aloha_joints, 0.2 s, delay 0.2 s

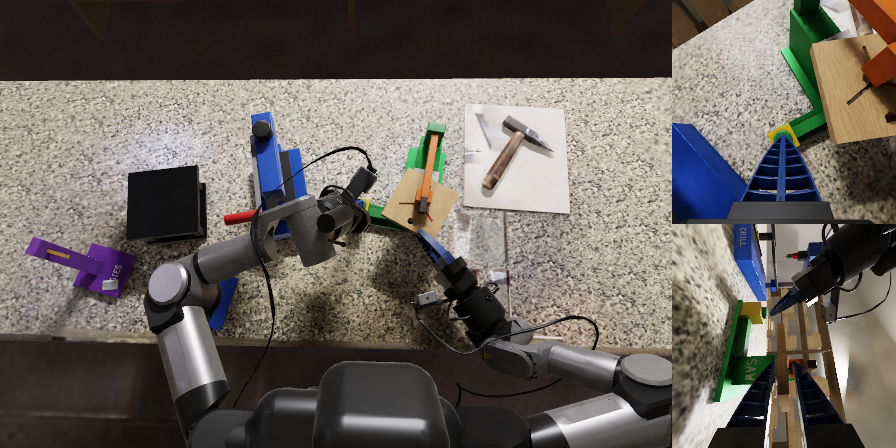R joints -39 -84 82 -127 87 50 -34, 409 -147 109, 79 61 1, 0 -2 100, 26. L joints -77 45 -52 -101 61 75 56, 489 -3 90, 46 -34 -82, -60 -80 0, 0. Camera 147 1 1083, 28 5 -96, 2 -100 -4
[-1.343, 0.781, -0.910, -1.765, 1.073, 1.315, 0.981, 0.00, -0.673, -1.474, 1.432, -2.210, 1.515, 0.876, -0.594, 0.25]

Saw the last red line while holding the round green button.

[-1.343, 0.781, -0.910, -1.765, 1.073, 1.315, 0.981, 0.00, -0.783, -1.534, 1.483, -1.979, 1.976, 0.828, -0.055, 0.27]
